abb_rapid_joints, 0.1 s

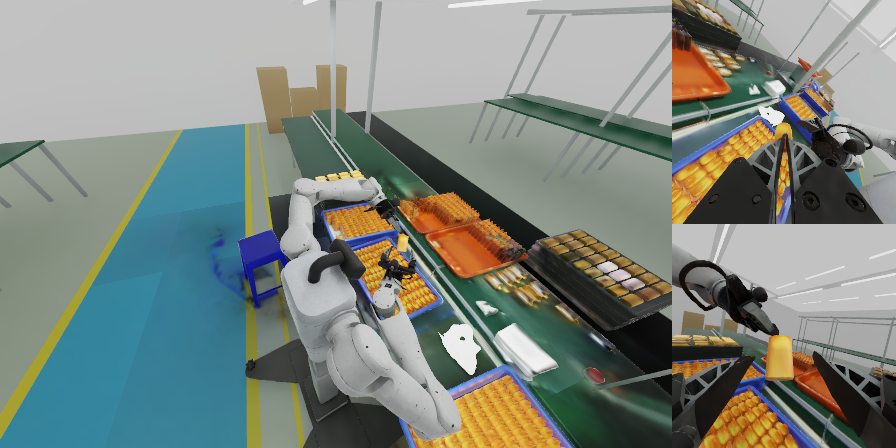R joints -51 -53 12 -125 31 6 -41, 413 110 306, 77 62 17, 60 -78 17, 82. L joints 159 22 -153 -84 -95 40 -61, 458 173 334, 13 -91 -40, -71 -37 59, 5. Camera -131 -337 1024, 34 67 -67, 89 -45 0
T_ROB_R: MoveAbsJ [-50.9,-52.8,12.5,-124.7,31.0,5.6,-41.0], vmax, fine, tool0;
T_ROB_R: g_MoveTo 82.2;
T_ROB_L: MoveAbsJ [159.3,21.5,-153.5,-84.0,-95.0,39.6,-60.7], vmax, fine, tool0;
T_ROB_L: g_MoveTo 5.1;

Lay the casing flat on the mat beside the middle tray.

T_ROB_R: MoveAbsJ [-48.5,-51.7,7.3,-124.7,30.8,4.6,-44.2], vmax, fine, tool0;
T_ROB_L: g_MoveTo 0.0;
